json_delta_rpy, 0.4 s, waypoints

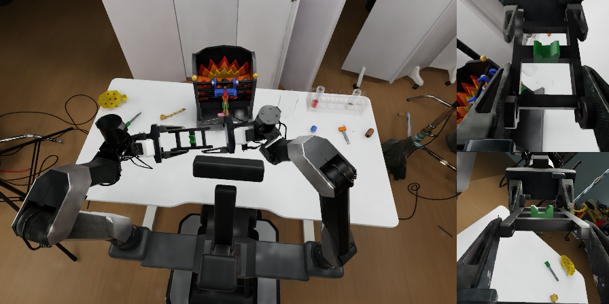R 233 78 287, -28 96 6, 75 18 63, 70. L 222 143 282, 27 -96 -6, -75 -17 -64, 60. Camera -163 -15 902, 50 3 -87, 8 -100 1

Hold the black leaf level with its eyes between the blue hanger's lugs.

{"right": {"position": {"x": -4.0, "y": 13.3, "z": 0.6}, "rotation": {"roll": 0.2, "pitch": -0.7, "yaw": -0.7}}, "left": {"position": {"x": 0.3, "y": 0.8, "z": 0.1}, "rotation": {"roll": 0.0, "pitch": -0.1, "yaw": 0.1}, "grip": 0.20}}
